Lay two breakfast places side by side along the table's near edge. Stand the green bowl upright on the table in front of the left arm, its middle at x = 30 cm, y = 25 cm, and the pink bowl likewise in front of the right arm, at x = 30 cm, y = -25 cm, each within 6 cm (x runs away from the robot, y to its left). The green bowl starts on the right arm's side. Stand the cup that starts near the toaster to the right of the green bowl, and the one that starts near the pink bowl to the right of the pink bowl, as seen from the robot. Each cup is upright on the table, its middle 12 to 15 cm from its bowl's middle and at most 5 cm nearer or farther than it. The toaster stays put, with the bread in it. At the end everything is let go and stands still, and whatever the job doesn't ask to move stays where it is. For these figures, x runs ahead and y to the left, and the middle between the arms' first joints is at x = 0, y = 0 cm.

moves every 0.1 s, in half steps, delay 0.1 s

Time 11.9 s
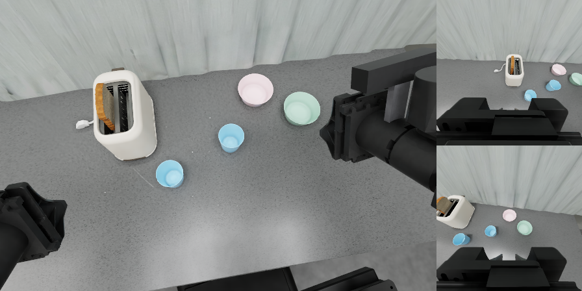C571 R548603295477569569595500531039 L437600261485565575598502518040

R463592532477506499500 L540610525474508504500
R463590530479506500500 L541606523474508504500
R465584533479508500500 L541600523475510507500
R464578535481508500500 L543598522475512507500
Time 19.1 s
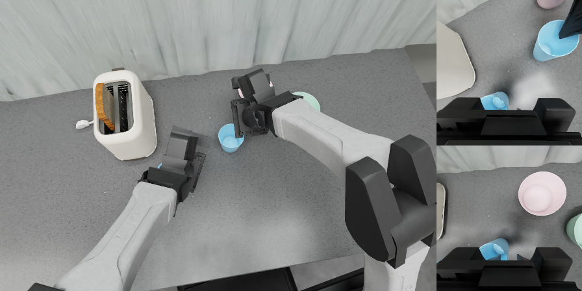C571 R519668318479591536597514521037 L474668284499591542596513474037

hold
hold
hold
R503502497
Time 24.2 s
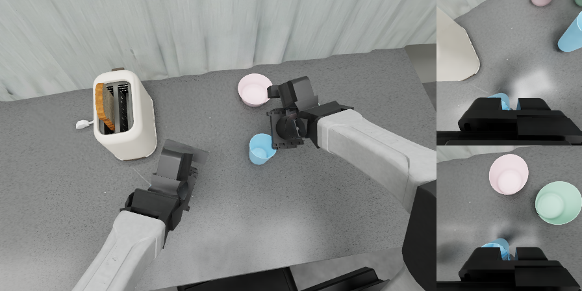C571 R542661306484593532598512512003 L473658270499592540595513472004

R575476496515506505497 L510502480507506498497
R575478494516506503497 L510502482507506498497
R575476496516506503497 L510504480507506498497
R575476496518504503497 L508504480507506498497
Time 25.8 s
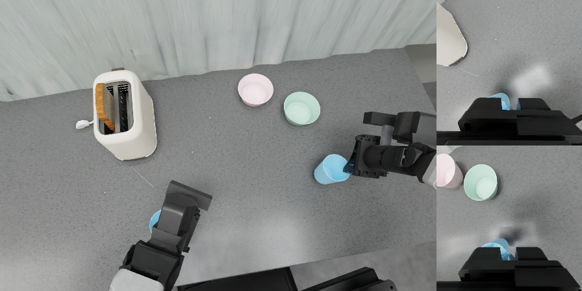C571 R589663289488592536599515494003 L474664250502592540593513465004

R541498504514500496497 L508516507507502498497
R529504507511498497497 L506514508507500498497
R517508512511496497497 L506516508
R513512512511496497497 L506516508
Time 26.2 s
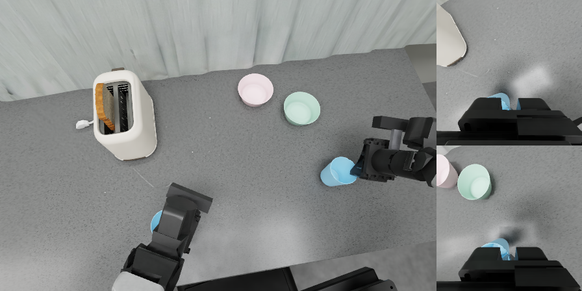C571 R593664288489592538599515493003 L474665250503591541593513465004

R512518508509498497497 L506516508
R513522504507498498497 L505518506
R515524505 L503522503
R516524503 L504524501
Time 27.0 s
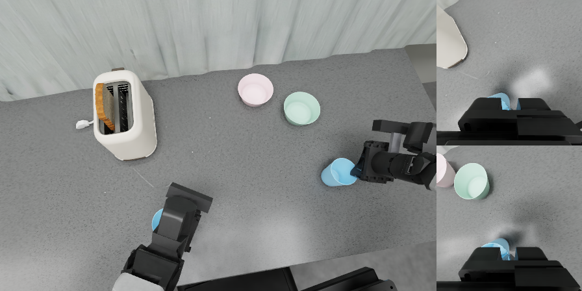C571 R595667288488591540599515495003 L475665252504590544593513466004

R507508504 L501524496
R507508504 L501524496
R506506502 L501520496
R504504501 L501512498
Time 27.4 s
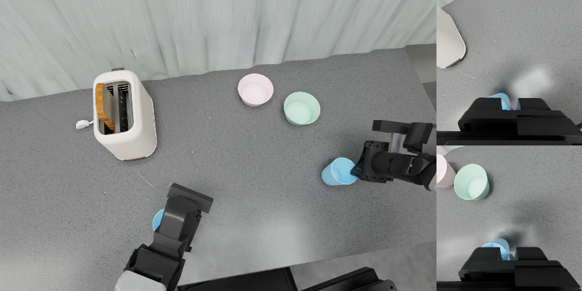C571 R596668289489590541599515495003 L475668251504590543593513465004

L501504503
L501500504
hold
hold
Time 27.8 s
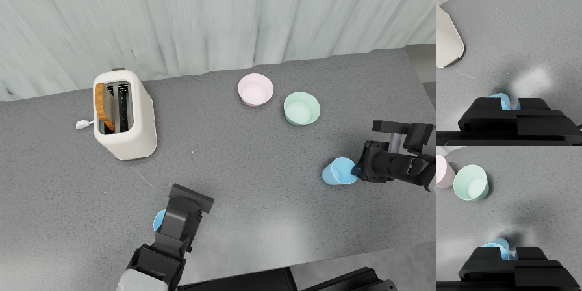C571 R596668289489590542599514495003 L475668251504590543593513465004

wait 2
R499500497498500499540 L498498499497500501540
R499500497498500499540 L500498500497500501540
R503482499498500499540 L501484498497500501540
R505464497498500499520 L503472499498500499520
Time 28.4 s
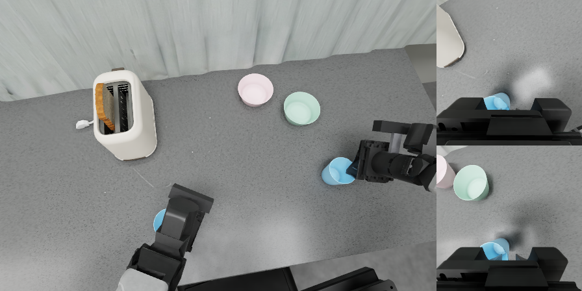C571 R596668289489590542599514495050 L475668251503590543593513465050

R505438504 L507448498
R508410513 L510424503
R503408549504504501500 L500408521504494493500
R494422573506506502500 L486408531506486487500
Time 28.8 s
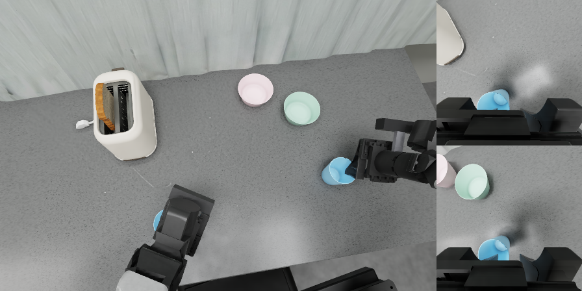C571 R597662291489590541599515495050 L475663250503591541593513465051

R479452581502510507500 L469428532502476482500
R465482577496512511500 L456446528497470476500
R459504571491516516500 L456456526497466470500
R461508572491518516500 L466458527498466466500
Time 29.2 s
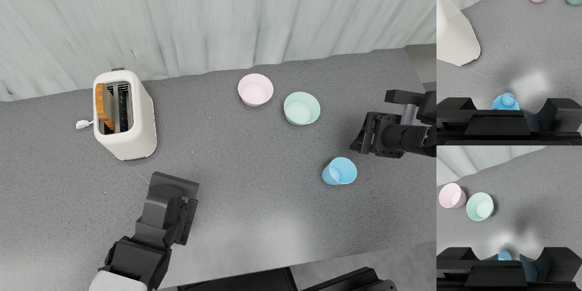C571 R595657305488588546598517493050 L468656256502590543598507480051

R463502578495520517500 L474460530499468464500
R463496585497520516500 L477462533501468465500
R461496584497520516500 L475466534501468465500
R459498584497518516500 L474474530499466464500
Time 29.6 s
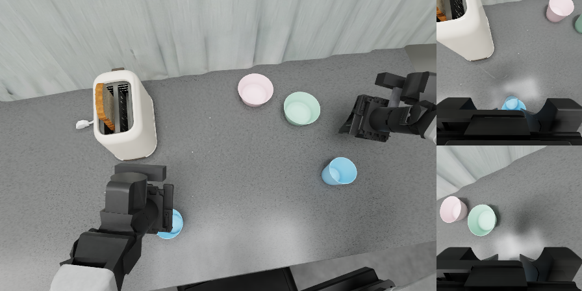C571 R592660319486587547596523485050 L462652261506589545600494499051

R467498552496514513500 L486482519496476472500
R467498544494514513500 L486484517496480474500
R468498540494512511500 L488482517496482474500
R470496549496512511500 L483480522498480474500
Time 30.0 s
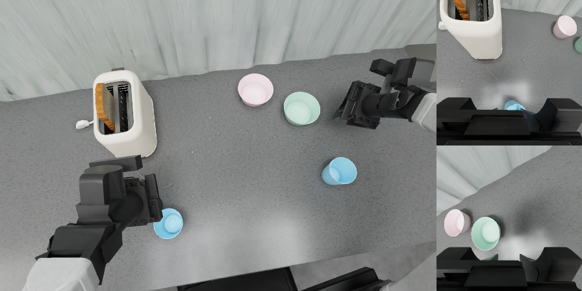C571 R589661328485587548594527480050 L459651264510589545598483512051

R470496537495508509500 L484482518498484479500
R471496526493508508500 L489482515500488481500
R474496521494506506500 L494484513499492483500
R474496521494506506500 L489484513498492485500
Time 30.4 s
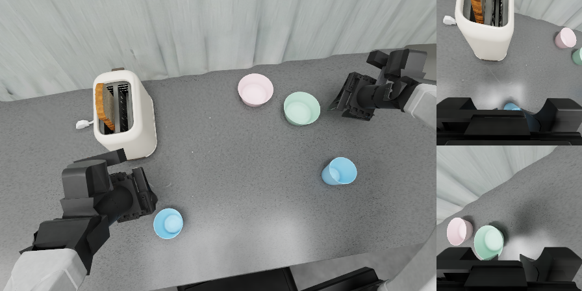C571 R588662334484586549593530478050 L456650267512588546595477519051

R476496518494504505500 L489482513498492485500
R476496518494504505500 L489482513500492487500
R476496516494504505500 L490484512500492487500
R478496516494504505500 L490484512500494487500
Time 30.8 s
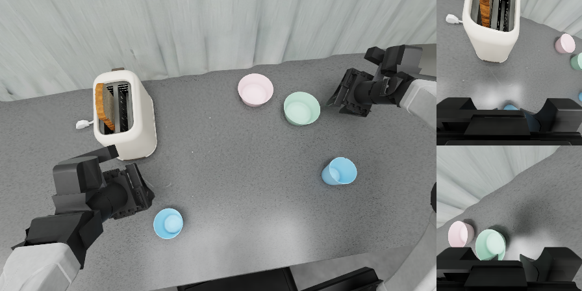C571 R587662337484585549592531477050 L454649268512587547594474523051

R479496514494504505500 L490484512498494487500
R479494508494504505500 L493484508499496489500
R480494502494504505500 L496486505499498491500
R479494500492502504500 L499488502499498491500
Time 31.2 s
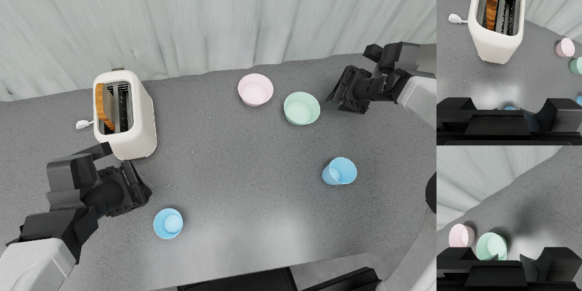C571 R586663339484585550592532476050 L453649270513587547593473526051

R481494500493502502500 L499488502500500492500
R481494500495502503500 L499486502500500492500
R482494498495502503500 L499486502500500494500
R485496500 L499488504
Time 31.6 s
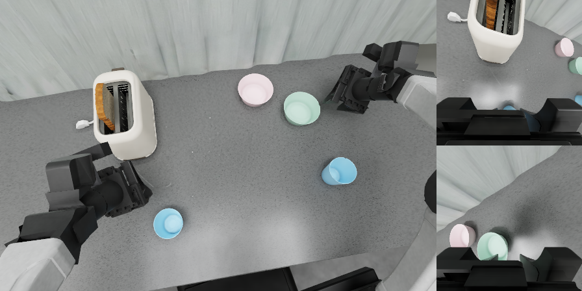C571 R585662339483586549591532475050 L453649269514587547592471526051

R492496500 L499490504
hold
hold
R503502499
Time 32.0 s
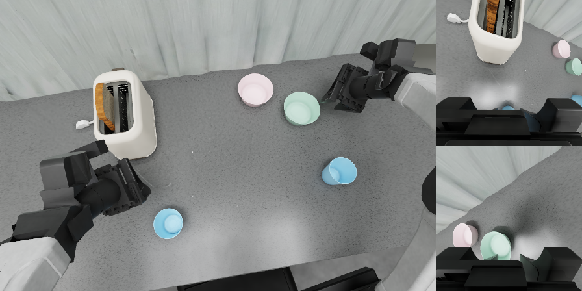C571 R583662339483586548591533474050 L453647270516587547592469526051

R504502501
R504502501
R504500501
R504500501
R504500501
R504500501
R504500501
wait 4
R496518501
R490538499
R485554500
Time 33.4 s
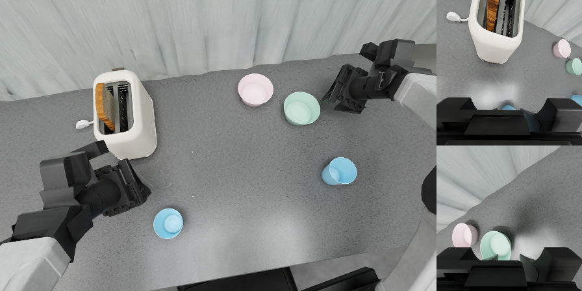C571 R583662339483586548591533474050 L453647270516587546592469526051

R480566498
R478564497
R480546502
R486532506
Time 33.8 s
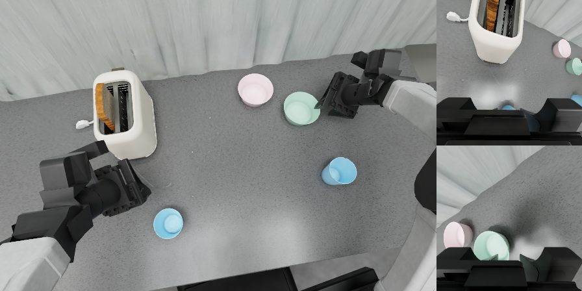C571 R581671338482587545591532474050 L453648270516587546592469526051

R489526509
R487526507
R487532502
R484534497
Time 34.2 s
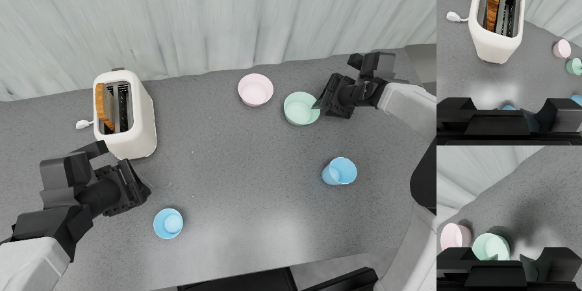C571 R581673340483586548591532475050 L453648270516587546592469526051

R486534498
R486530498
R490524499
R490518497
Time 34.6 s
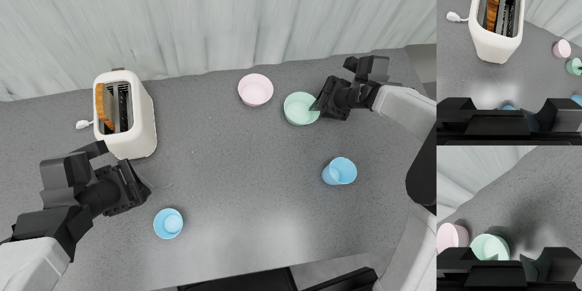C571 R580676340483587547591532474050 L453648270516587546592469526051

R492514498
R493514496
R491514495
R491514495
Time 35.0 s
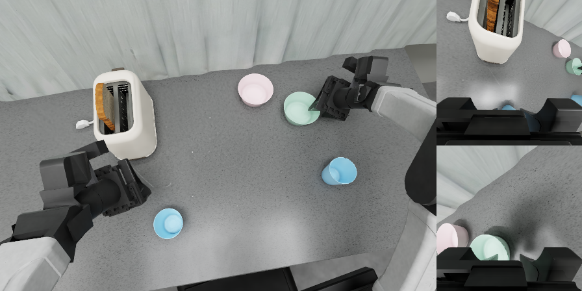C571 R580676340483586548591532474050 L453648270516587546592469526051

R493510496
R494506498
hold
hold
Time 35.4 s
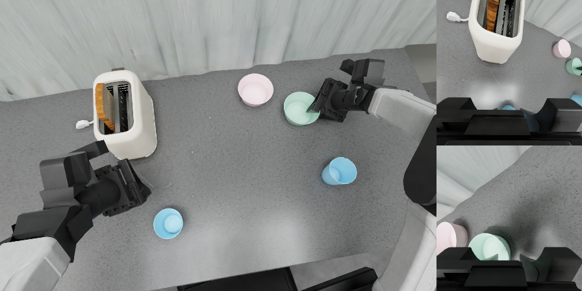C571 R578678339483586547591532474050 L453648270516587546592469526051

hold
hold
hold
hold
R500500500500500500460
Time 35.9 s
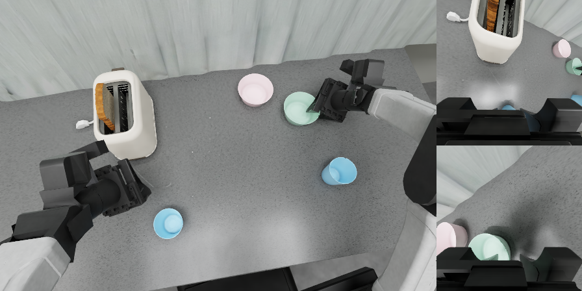C571 R579678339483586548591532474050 L453648270516587546592469526051

R500500500500500500460
R500500500500500500462
R500500500500500500484
hold
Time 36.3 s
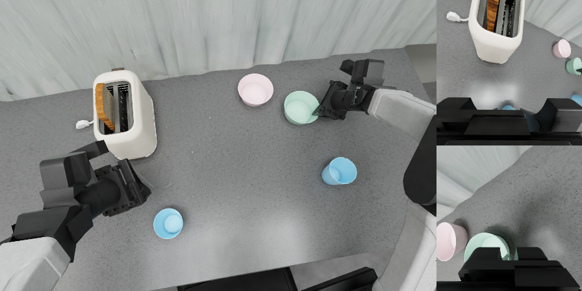C571 R579678339483586548591532474003 L453648270516587546592469526051

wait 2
R497474497
R493450496
R479430487
R465410478
R468412482
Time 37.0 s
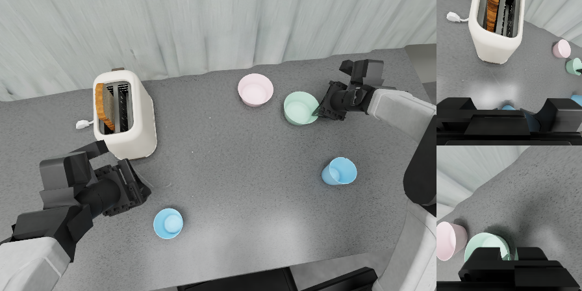C571 R577677337483587546591531473003 L453647270516587547592469526051

R481418494
R497436503
R504452499
R505456497
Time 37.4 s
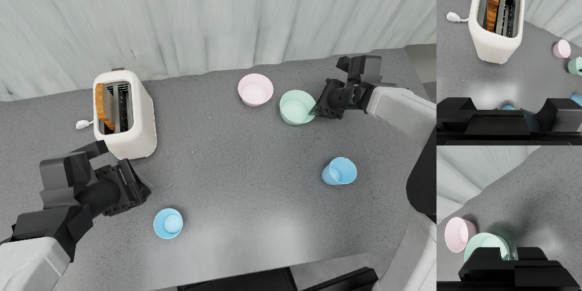C571 R573672337483587547591532475003 L453647270516587547592469526051

R505454497
R504456499
R503464503
R501482503
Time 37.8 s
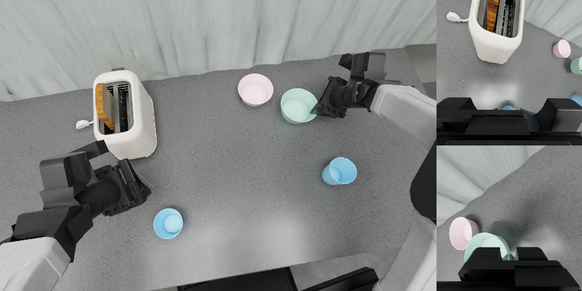C571 R573666337483586548591532475003 L453647270516587547592469526051

hold
R501510496
R501510496
R503508499
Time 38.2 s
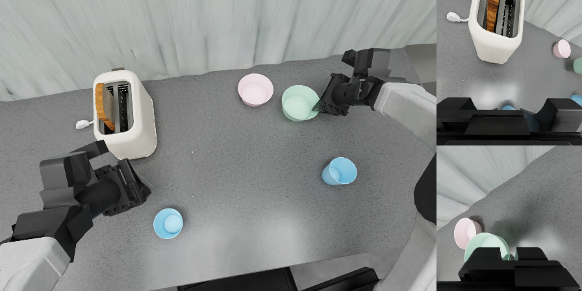C571 R573665337483586548591532475003 L453647270516587547592469526051

R502508501
R502508501
R502508501
R502508501
R502508501
R502508501
R502508501
R502506501
R502508501
R502506501
R500506500
R500506500
R500506500
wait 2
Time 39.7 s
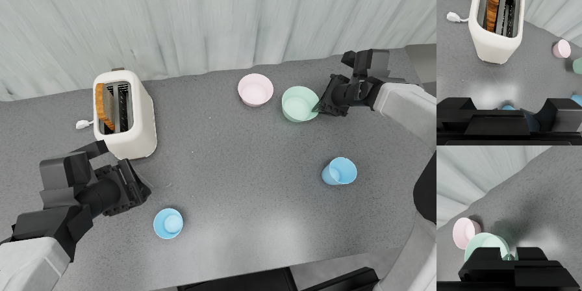C571 R574666336483586547591532475003 L453647270516587547592469526051

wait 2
R480498490500498500497
R459500477
R438500464500494500497
R418490460504492501497
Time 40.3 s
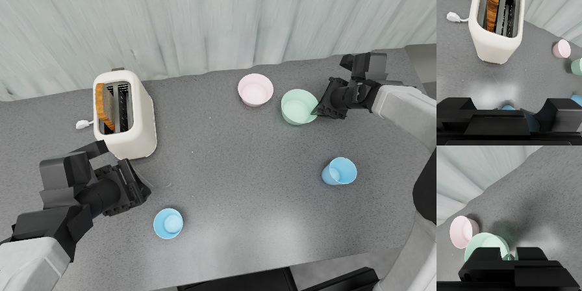C571 R572671332483589543591530473003 L453647270516587547592469526051

R408466471510490501497
R410444486518490502497
R415436496525492501497
R420440496525492501497
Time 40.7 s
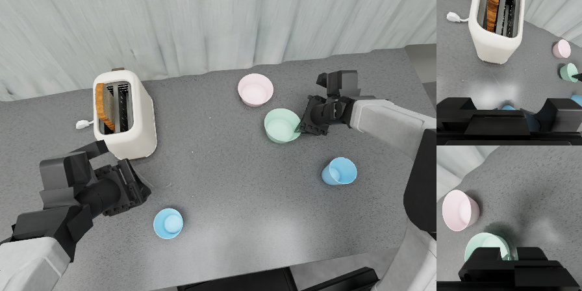C571 R559673322480590538593530478003 L453647270516587547592469526051

R419450489520492502497
R417456484516490501497
R416458480516490503497
R415456477516490503497
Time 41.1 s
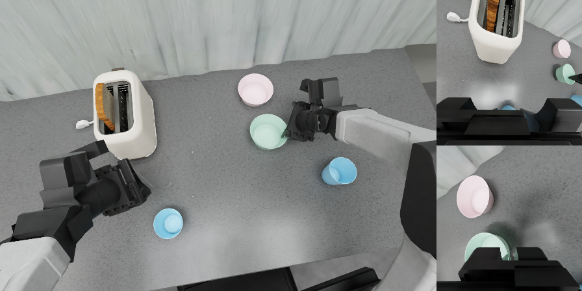C571 R547673316478590538594529484003 L453647270516587547592469526051

R416456480518492503497
R416456482518492503497
R414456479517492505497
R414458479515492505497
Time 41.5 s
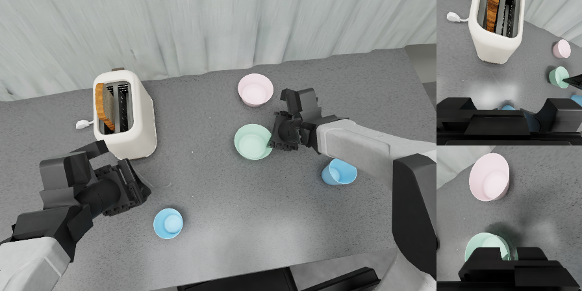C571 R536673309477590537595529490003 L453647270516587547592469526051

R415458477515492507497
R413458477515492507497
R414458473515492507497
R414458473515492507497
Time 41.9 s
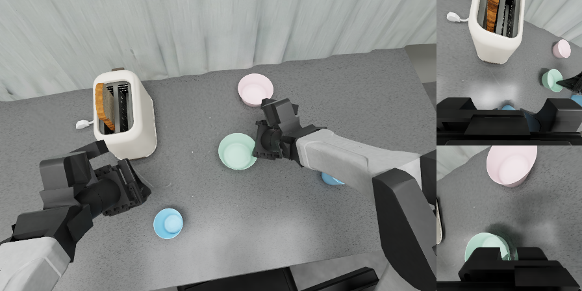C571 R524673302475590536596529496003 L453647270516587547592469526051

R412460472515492507497
R412462472514492509497
R412466472514494509497
R415470471512496508497
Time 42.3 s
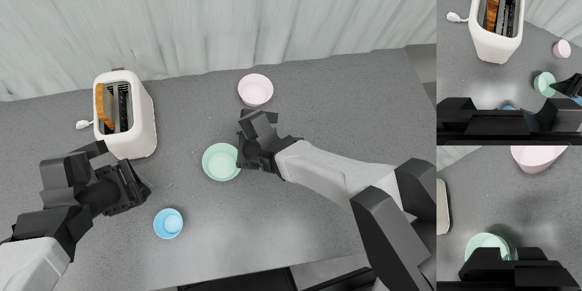C571 R512673296472589535596528503003 L453647270516587547592469526051

R438470485512498508497
R445478487510498507497
R450484491510500507497
R449488490510500507497
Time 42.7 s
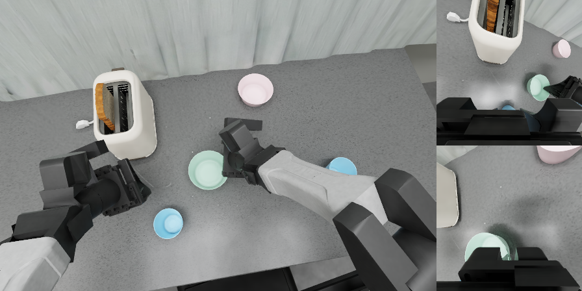C571 R505673292471589536596529505003 L453647270516587547592469526051

R453490489508498507497
R461500492506498506497
R471508497505500504497
R477514499505502504497
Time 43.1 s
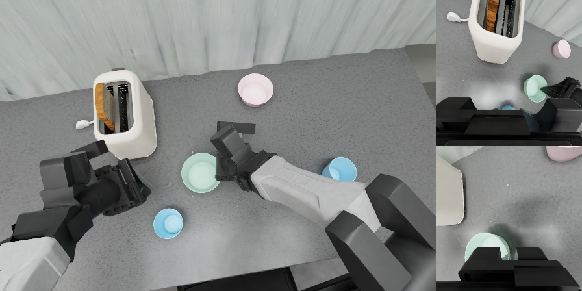C571 R501674290470588537595530507003 L453647270516587547592469526051

R477514499505500504497
R475510499506500506497
R475508499506498506497
R476510497505498506497
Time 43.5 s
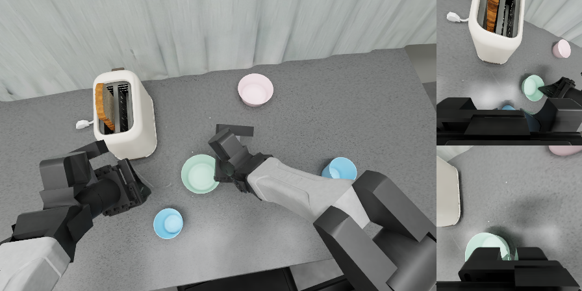C571 R500676290470588538595530506003 L453647270516587547592469526051

R479508493
R482504492
R483498495
R483496495
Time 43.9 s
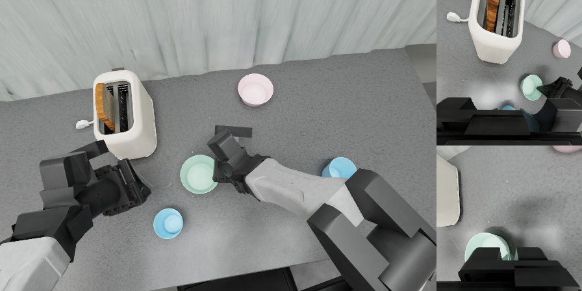C571 R499678290470588538595530506003 L453647270516587547592469526051

R485498495
R487498496
R493500496
hold
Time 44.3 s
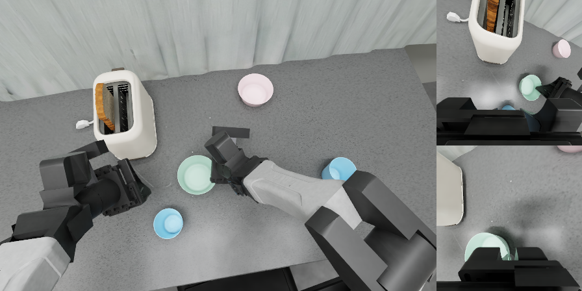C571 R497677289468586539595532508003 L453647270516587547592469526051

hold
hold
hold
hold
R502498501500500500540 L506504502
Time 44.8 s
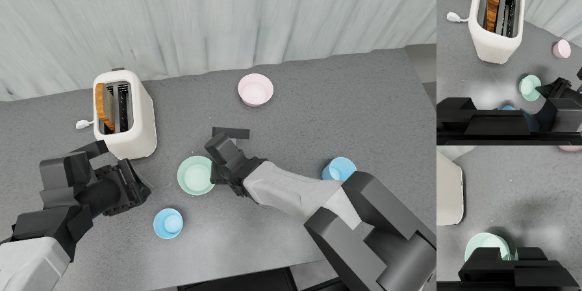C571 R497678289468587539595532507003 L453647270516587547592469526051

R502498501500500500540 L509508505
R506482502500500500540 L512512508503498499500
R512466502500500500520 L513514511
R522440505 L519516512504498499500
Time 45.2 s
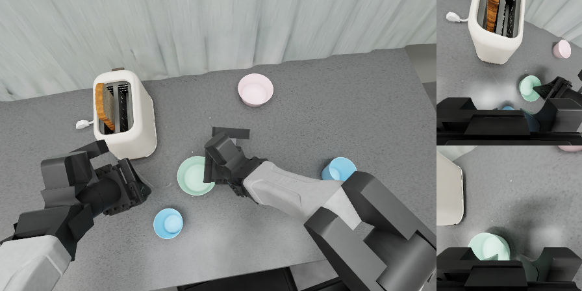C571 R497678289468586539595532507051 L453648271516586548591469526051

R529416507 L524520512
R536410532506492495500 L527524508502498501500
R543418556511486491500 L525526506
R544442573514476483500 L523528505502496501500
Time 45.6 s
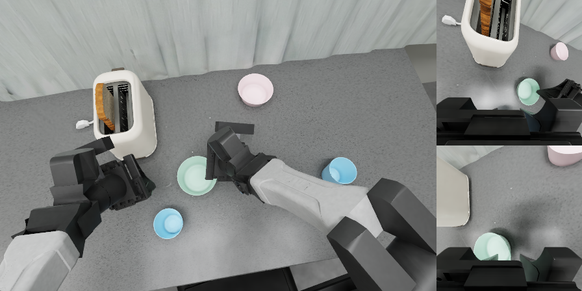C571 R500669293468585541595531508051 L456649274516585550592468525051

R540452580517470480500 L522530503501496503500
R535460582522464477500 L523532501501496503500
R537476581521460473500 L523532499501496503500
R543496576520458469500 L523534499
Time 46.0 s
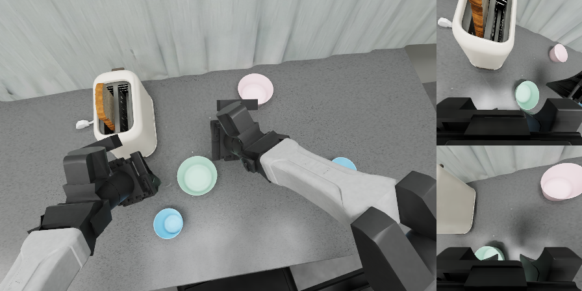C571 R503661307468581549594523524051 L458651277514584553592469524051

R547504578519458466500 L521534498500494500500
R547504578522458465500 L521534500500494500500
R543498583523456465500 L521532498502494501500
R541492588525456468500 L523532501
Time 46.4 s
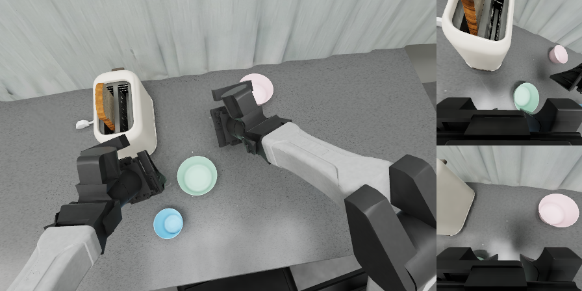C571 R508662319469579552590507542051 L461654279513582555592469525051

R540490592527456469500 L523532499502496501500
R540490594527458469500 L523532501
R536490593526458470500 L521530498499496502500
R523490568519468479500 L516526495
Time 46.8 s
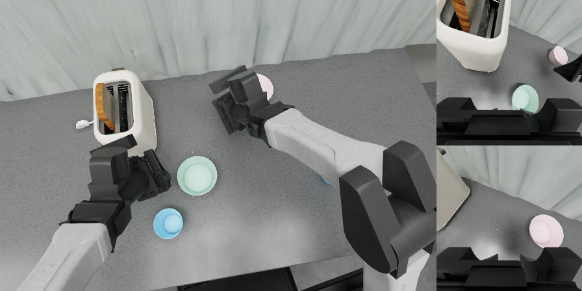C571 R513662332471577557581489557051 L464657281512581557592469525051

R520488563518470483500 L514524494
R516488562515472486500 L514522494500496500500
R515486566516474488500 L514522494
R512488554513478493500 L515522492
